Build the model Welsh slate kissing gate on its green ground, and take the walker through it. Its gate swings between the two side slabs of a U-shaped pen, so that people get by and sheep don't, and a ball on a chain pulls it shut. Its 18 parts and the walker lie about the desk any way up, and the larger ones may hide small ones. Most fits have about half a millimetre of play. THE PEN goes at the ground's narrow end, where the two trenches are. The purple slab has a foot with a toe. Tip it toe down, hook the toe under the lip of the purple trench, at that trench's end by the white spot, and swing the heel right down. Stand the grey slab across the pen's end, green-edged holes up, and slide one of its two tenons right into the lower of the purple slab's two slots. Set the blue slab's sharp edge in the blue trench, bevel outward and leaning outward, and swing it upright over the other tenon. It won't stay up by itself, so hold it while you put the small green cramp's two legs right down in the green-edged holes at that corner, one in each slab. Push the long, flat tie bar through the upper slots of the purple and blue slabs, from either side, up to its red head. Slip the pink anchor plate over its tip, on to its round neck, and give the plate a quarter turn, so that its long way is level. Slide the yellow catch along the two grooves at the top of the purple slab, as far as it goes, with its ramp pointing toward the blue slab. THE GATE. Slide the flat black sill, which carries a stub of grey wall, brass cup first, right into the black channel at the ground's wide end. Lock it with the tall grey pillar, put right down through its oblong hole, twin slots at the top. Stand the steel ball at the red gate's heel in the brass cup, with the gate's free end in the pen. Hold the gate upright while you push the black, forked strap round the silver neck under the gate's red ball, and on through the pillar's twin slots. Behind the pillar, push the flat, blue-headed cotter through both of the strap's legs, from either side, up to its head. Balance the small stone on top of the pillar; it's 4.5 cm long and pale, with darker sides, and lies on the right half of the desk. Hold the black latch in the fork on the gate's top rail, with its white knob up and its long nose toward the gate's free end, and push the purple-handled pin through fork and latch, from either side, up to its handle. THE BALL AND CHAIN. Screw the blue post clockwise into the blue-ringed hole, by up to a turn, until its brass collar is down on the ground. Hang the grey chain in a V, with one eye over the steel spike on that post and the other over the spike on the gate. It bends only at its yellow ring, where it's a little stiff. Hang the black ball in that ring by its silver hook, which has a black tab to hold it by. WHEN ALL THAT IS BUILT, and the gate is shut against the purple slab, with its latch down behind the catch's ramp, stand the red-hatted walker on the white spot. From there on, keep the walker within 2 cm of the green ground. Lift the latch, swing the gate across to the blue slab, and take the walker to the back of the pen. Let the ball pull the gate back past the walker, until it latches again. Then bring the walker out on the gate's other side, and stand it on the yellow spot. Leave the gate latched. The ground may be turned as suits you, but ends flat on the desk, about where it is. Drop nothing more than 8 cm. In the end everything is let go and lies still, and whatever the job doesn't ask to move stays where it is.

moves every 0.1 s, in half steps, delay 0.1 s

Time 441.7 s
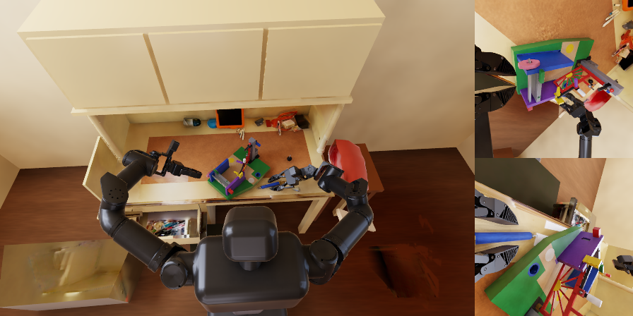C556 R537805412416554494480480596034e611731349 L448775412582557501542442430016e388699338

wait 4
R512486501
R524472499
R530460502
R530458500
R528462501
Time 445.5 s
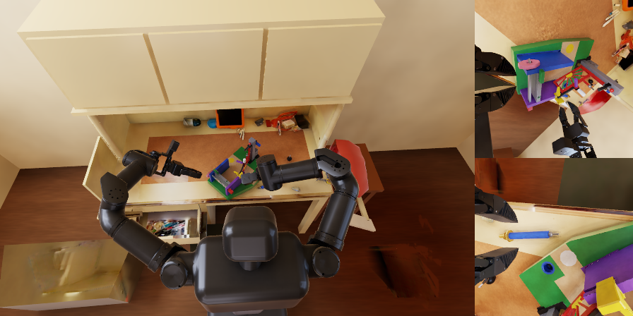C556 R537792410521595524480480596042e585696366 L448775412582557501542442430016e388699338

R496510497501502493500
R504502500
hold
hold
hold
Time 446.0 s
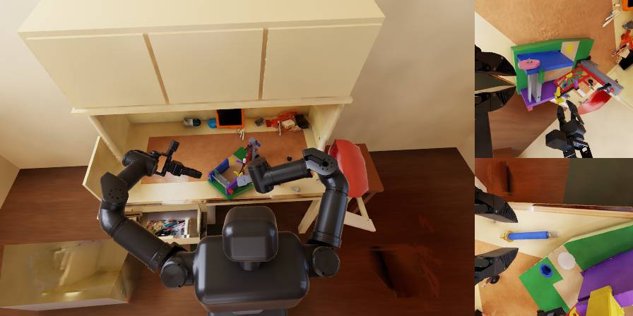C556 R536794409528593525481480596042e577698369 L448775412582557501542442430016e388699338

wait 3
R502526508498496501500
R505550518498492501500
R513554516
R512544510
R507536510
R506536508e488508504
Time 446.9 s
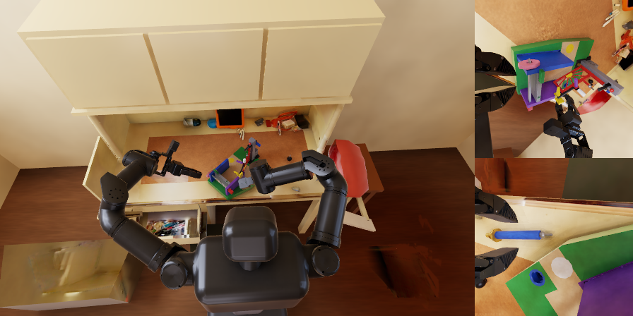C556 R538803412526593525478481596042e577702369 L448775412582557501542442430016e388699338

R505522504e490500503
R504504503
R500496504
R500498504
hold
hold
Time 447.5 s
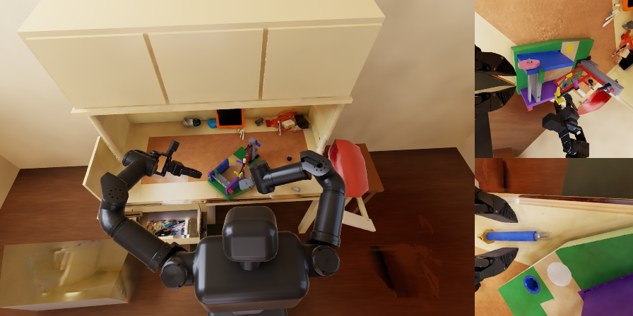C556 R538807413526593525478481596042e576703370 L448775412582557501542442430016e388699338

hold
hold
R500500500500498500460
R500500500500498500460
R501500497500500500468
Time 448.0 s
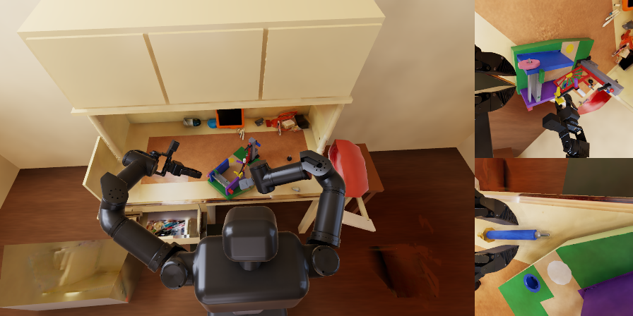C556 R538807413526593525477481595033e576703370 L448775412582557501542442430016e388699338

R499500498500500500485
R500500500500500500485
R500500500500500500485
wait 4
R500482500
R500466500
R499452503
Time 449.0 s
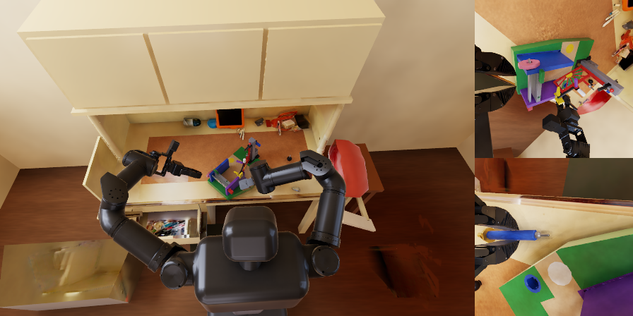C556 R538805413526593525477481595017e576702369 L448775412582557501542442430016e388699338

R499452503
R499454503
R501458502
R501476502
R499490503e496484497
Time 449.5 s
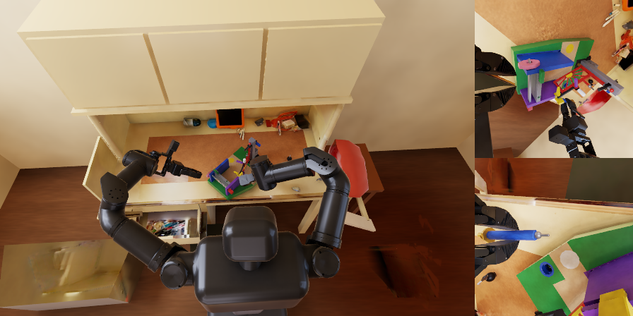C556 R538795413527593525477481595017e577695368 L448775412582557501542442430016e388699338

Re495490498
R500496504
hold
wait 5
R493480504498500517490 L504488498498500501500
R484458508493500535490 L509476495499500503500
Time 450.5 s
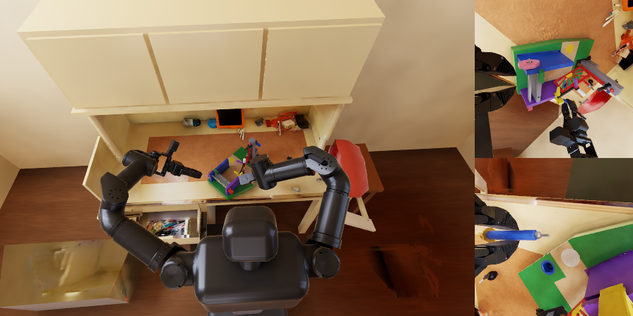C556 R538794413526593525477481595017e577693367 L448775412582557501542442430016e388699338

R487452514492502540490 L527468491500502509500
R484462513492500540490 L542468485501502511500
R486472512491500539490 L574468477502502517500
R488472515492502540490 L593472472500500522500
R487472514492502540490 L609478466500504522500
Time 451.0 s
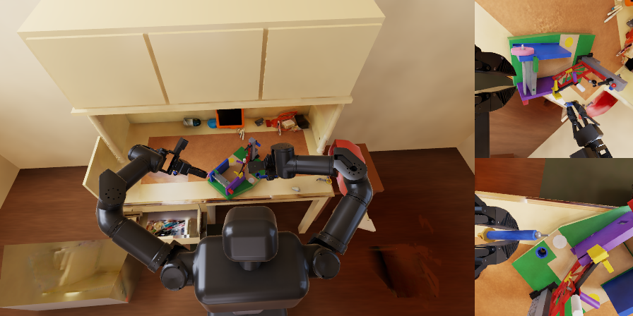C556 R533785416491598517483482597017e597692359 L458770409575566501549446431016e390692337

R489476513490502541490 L606490465500504522500
R485476515490502546490 L582510471499504516500
R486476516489502548490 L556520482500504509500e523500522
R483472520485502558490 L524518494e506510512
R481470524483502567490 L511506494
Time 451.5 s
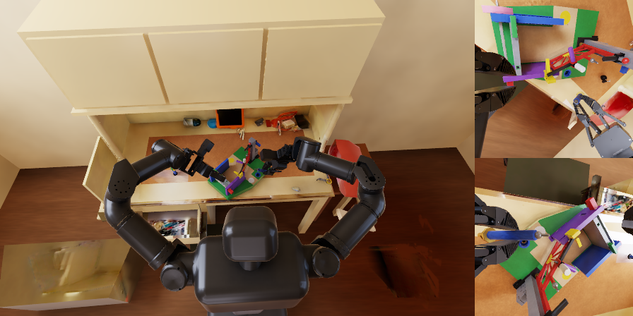C556 R529779419456589509490484598017e610699352 L477770403565576501555454430016e398685342

R484472529484504574490
R484478529483502575490
R485488528482502570490
R486498525482502566490
R492522515488502542490
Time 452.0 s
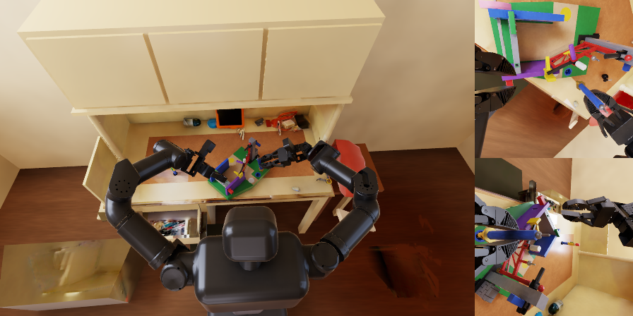C556 R522769425408540498496496600017e612719351 L479771403565576500554454430016e398686343

R498544510494502519490
R499540503497500508490
R498538501
R500524500
R500508500
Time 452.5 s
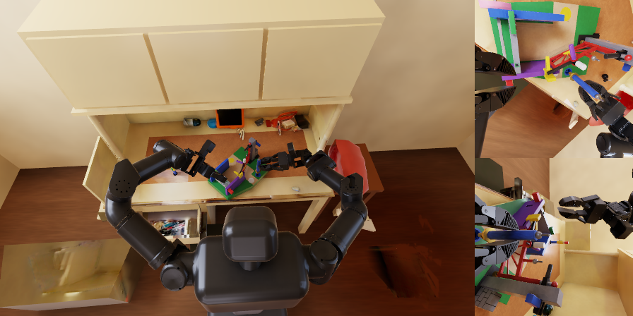C556 R521778427403526497497500600017e606731354 L479771403565576500554454430016e398686343

hold
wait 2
R502502499
R504506500
R503506501
hold
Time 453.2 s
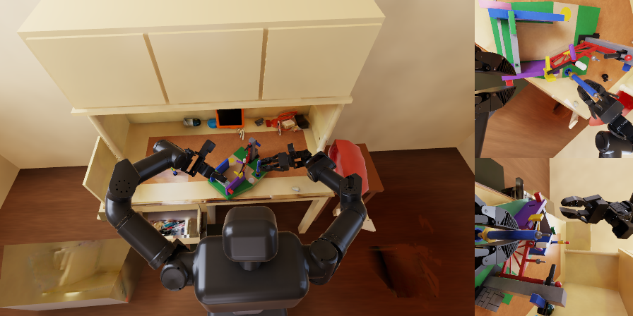C556 R522779427403526497497500600017e605732354 L479771403565576500554454430016e398686343

R499508498
R500516500
R499522498
R500522500
R502514499
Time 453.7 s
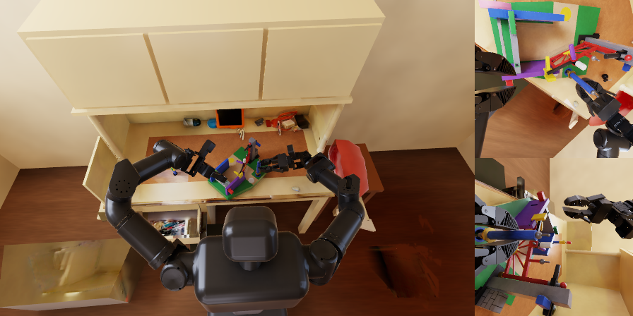C556 R521782427403526497497500600017e604733354 L479771403565576500554454430016e398686343

R502506499
hold
hold
R502504499
R502508499
R500512500
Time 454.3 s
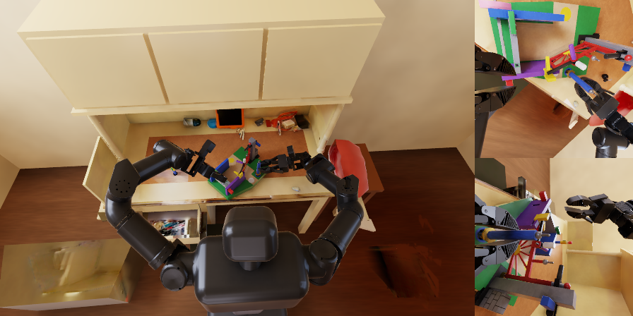C556 R522784427403526497497500600017e603734354 L479771403565576500554454430016e398686343

R499510498
R499506498
hold
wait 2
R500500500500506500490
R500498500500512500490
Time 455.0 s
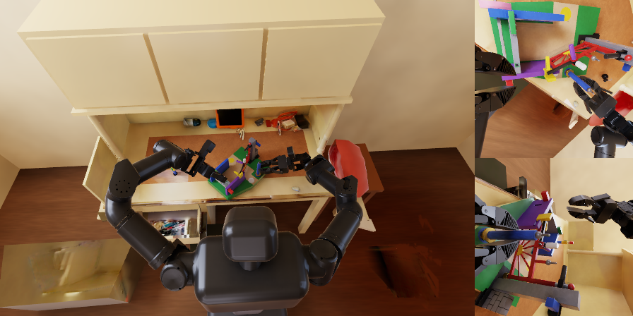C556 R522785427403526497497500600017e603735355 L479771403565576500554454430016e398686343

R499500498500514500490
R499498498500512500490
R499498498500512500490
R501498497500512500490
R501500497500514500490
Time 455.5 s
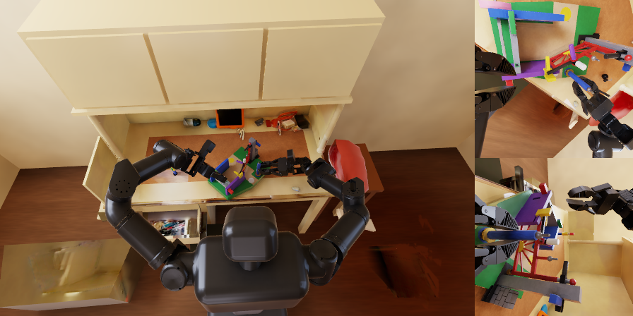C556 R522785427404526508508500600017e608734351 L479771403565576500554454430016e398686343

R501500497500514500490
R499500498500522500490
R499498498500528500490
R501498497498534501490
R501498497498538501490
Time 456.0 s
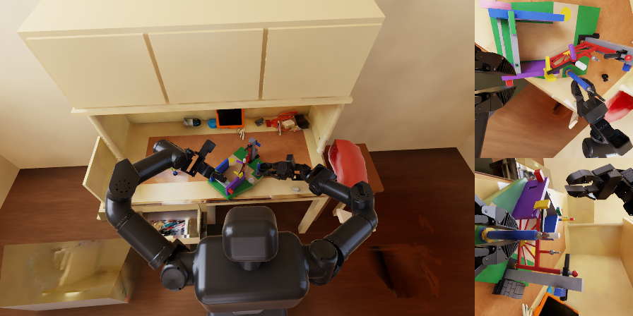C556 R521786427408526529529500596017e615731345 L479771403565576500554454430016e398686343

R500498496500538500490
R500498496500536500490
R500498496501536502490
R501498497501538502490
R500498496498538501490
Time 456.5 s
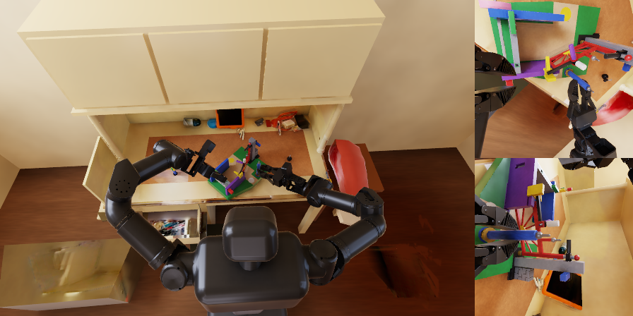C556 R522786427423525558560500580017e620730338 L479771403565576500554454430016e398686343

R500498496498536501490
R500496496500536500490
R499496498500536500490
R499496498501538502490
R499496498501540502490
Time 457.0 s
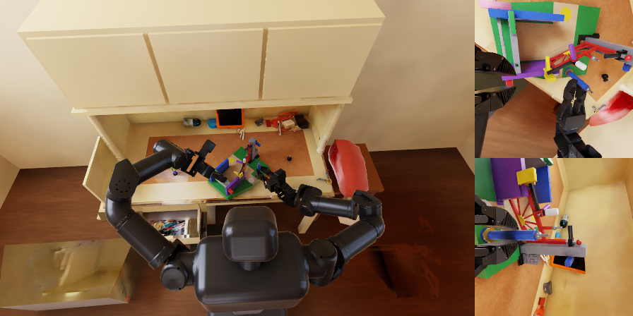C556 R522786427447526581584500555017e619733339 L479771403565576500554454430016e398686343

R499496498501544502490
R498496501500546500490
R498494501501544502490
R498494501503540501490
R498496501503548501490
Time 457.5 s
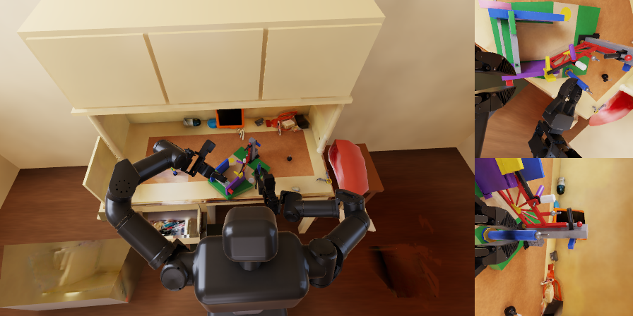C556 R522786427483526595598500518017e608742346 L479771403565576500554454430016e398686343

R498496501501556502490
R499494503501550502490
R499494503500540500490e432622443
R500496504501522502490
R506496503500512504490e483548464
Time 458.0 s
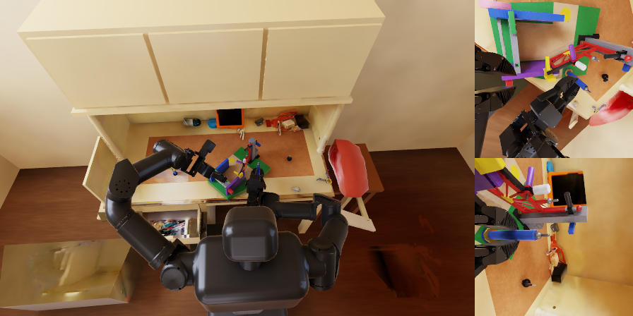C556 R522787426520526595598498480017e592757348 L479771403565576500554454430016e398686343

R504494503
R501494502
R501494502
R501494502
R501494502
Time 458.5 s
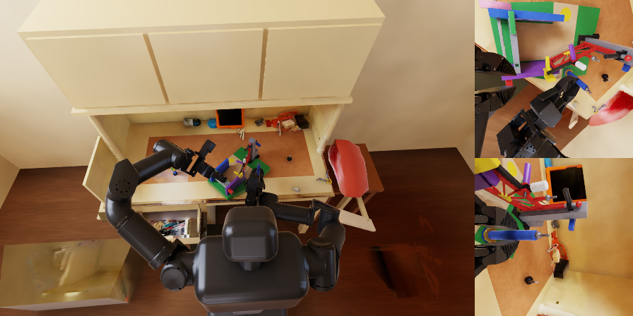C556 R522787426522526594597499477017e589764344 L479771403565576500554454430016e398686343

R501494502
R501496502
R501496502
R501496502
R501496502
R501496502
R501496502
R501496502501500502521
R501496502501500502521
R500500500500500500518
R499516494496498497508
R499514494
R501510497
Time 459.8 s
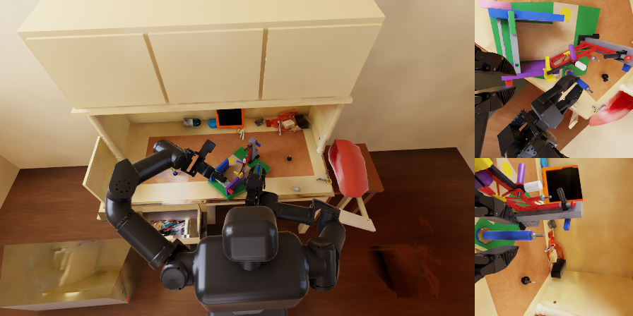C556 R522785427522524594597500477036e590763344 L479771403565576500554454430016e398686343

R499506498
R499504498
hold
hold
R500502509492488502500
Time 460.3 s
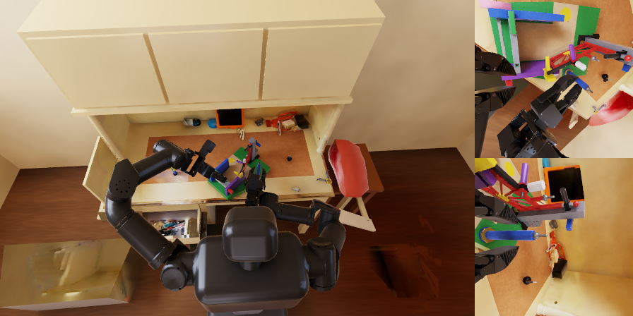C556 R522786427522525594597500477036e590763344 L479771403565576500554454430016e398686343

R499504516484476504500
R506492515486476503500
R501488506488476502500
R498492501487476500500e540476490
R501492502487478500500e536476490
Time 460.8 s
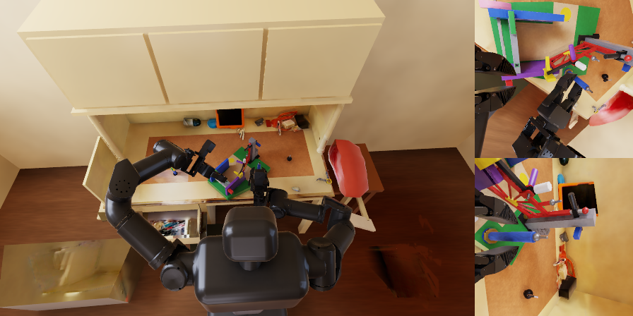C556 R522788428503538592600500497036e600757343 L479771403565576500554454430016e398686343

R501494502487480500500
R502494504488478499500
R500490504488476499500
R502492504486476498500
R502492504479464495500
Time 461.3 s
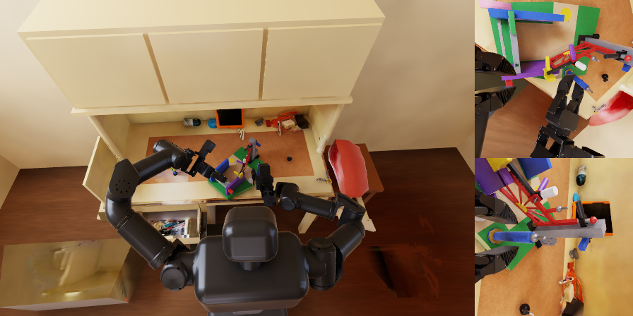C556 R521789428484551584598500518036e608748342 L479771403565576500554454430016e398686343

R503492505475454491500
R509488513475452486500
R506490511473450483500
R508492511477456483500
R504492512483462484500
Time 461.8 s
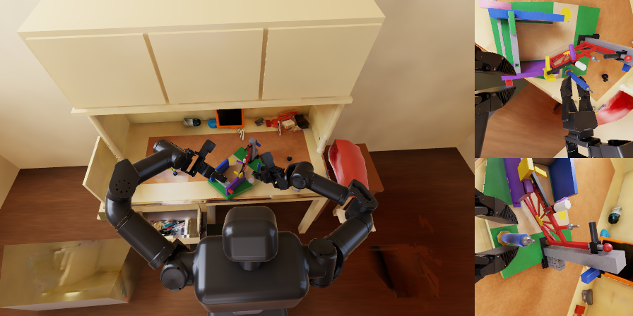C556 R521790426460573556581501558036e612734347 L479771403565576500554454430016e398686343

R502496508484464483500
R502496508486466482500
R502496508489470483500
R500498504489470483500
R499498503489468483500
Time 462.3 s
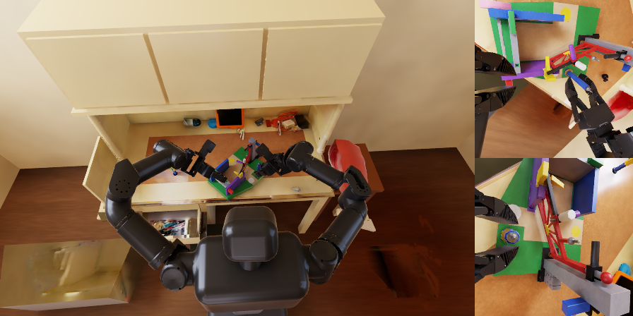C556 R521791427457584533561500579036e605725356 L479771403565576500554454430016e398686343

R500498504490468480500
R502500504493466479500
R499500503493464479500
R501500502497464486500
R500498504502462495500
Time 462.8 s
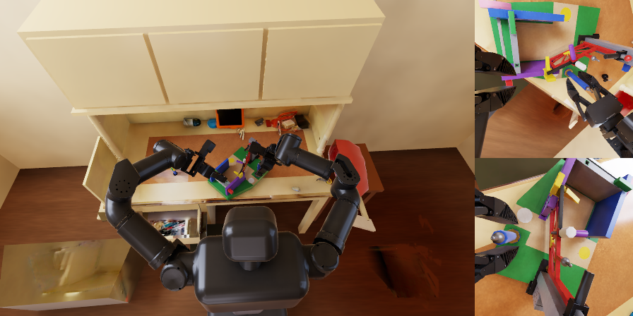C556 R521791426465593512534501594036e595715364 L479771403565576500554454430016e398686343

R504500503501464497500
R505500502499466498500
R504498503500462500500
R502498504502458499500
R501500502502456499500
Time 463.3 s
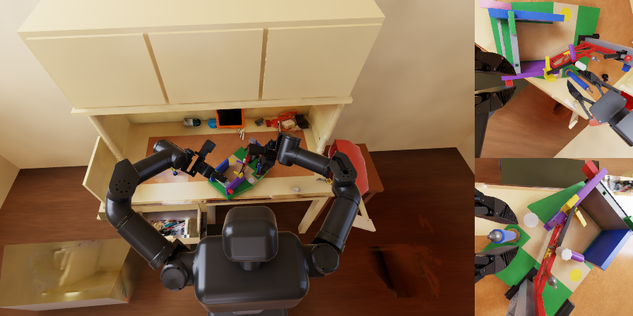C556 R521791426465594498496501600036e593711364 L479771403565576500554454430016e398686343

R501500502502456499500
R504500503500458500500
R501500502500458500500
R501502502500462500500
R501502502500464500500
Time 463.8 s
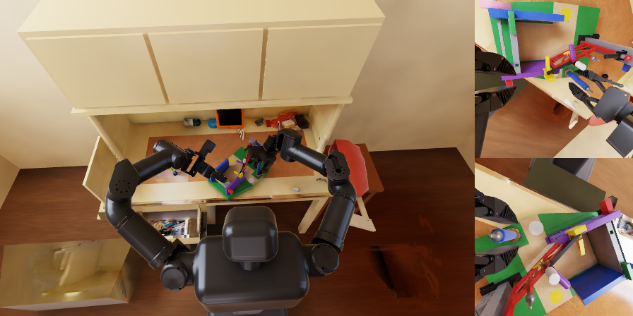C556 R521791426468594486461500592036e589711366 L479771403565576500554454430016e398686343

R500502504500480500500
R500502504
hold
hold
hold
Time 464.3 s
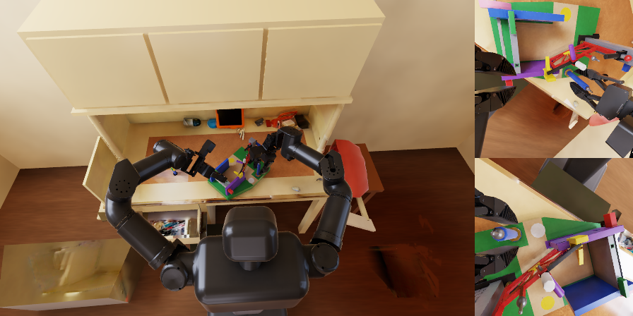C556 R522791427470594482448500585036e586713367 L479771403565576500554454430016e398686343

R497500499500500500464
R497500499500500500464
R499500498502500499473
R499500498500500500485
R499500498500500500485
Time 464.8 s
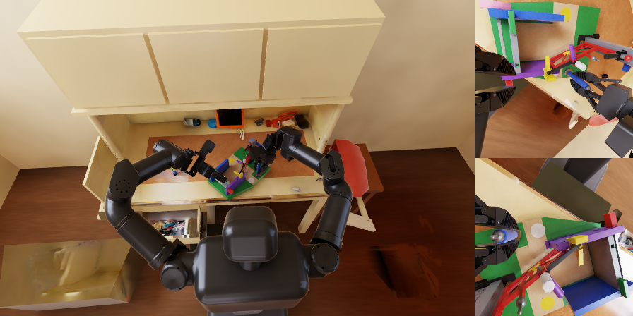C556 R522791427471594482448500585017e586713367 L479771403565576500554454430016e398686343

R500500500500500500485
hold
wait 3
R500500500502516499490
R501500497503534501490
R501500497503540501490
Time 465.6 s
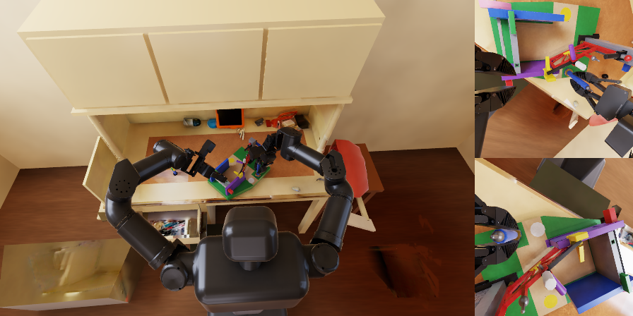C556 R522791426470594485455500589017e587712367 L479771403565576500554454430016e398686343

R501500497500538500490
R501500497500538500490
R501500497500540500490
R499500498500542500490
R499500498500542500490
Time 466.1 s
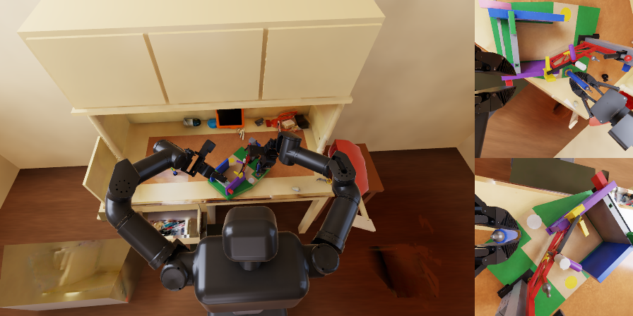C556 R522791427466594498490499600017e593710364 L479771403565576500554454430016e398686343

R499500498500538500490
R499500498500534500490
R499500498498532501490
R500500500498534501490
R500500500498536501490
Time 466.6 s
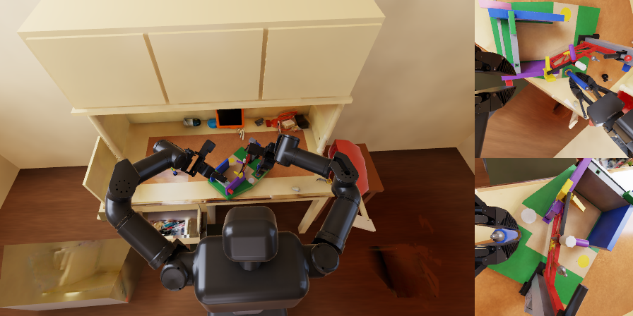C556 R522791427467594509524499597017e594712364 L479771403565576500554454430016e398686343

R499500498500536500490
R499500498500534500490
R499500498499532503490
R498500501499530503490
R498500501498528501490
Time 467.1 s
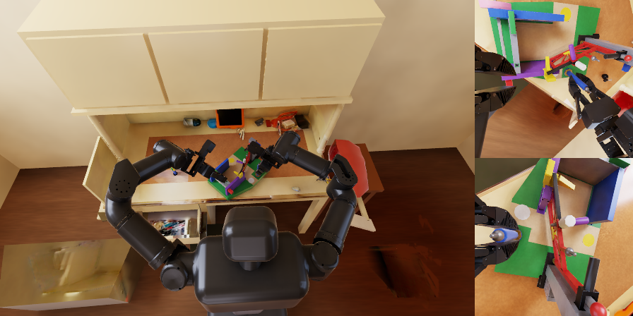C556 R522792426472594519552498585017e592718365 L479771403565576500554454430016e398686343

R498500501498530501490
R500500500499536503490e498506501
R500500500499540503490e504496498
R501500502498540501490
R500500500498538501490
